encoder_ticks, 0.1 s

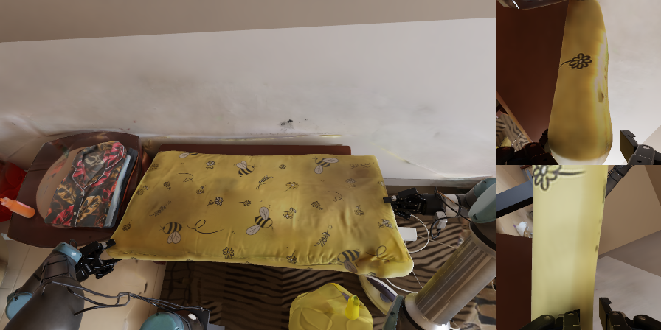R joints 57 -54 110 -56 -33 -67, 469 -278 579, 1 100 0, 38 0 93, 25. L joints 152 -81 126 -82 -154 -141, 237 625 655, 64 -73 -26, 38 0 92, 76. Camera 19 20 1687, 46 16 -87, 9 -99 -13
2697,1435,3296,1407,1675,1285,25,3781,1123,3482,1119,297,447,76

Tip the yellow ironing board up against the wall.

2694,1417,3302,1426,1671,1316,0,3775,1083,3464,1145,311,390,36
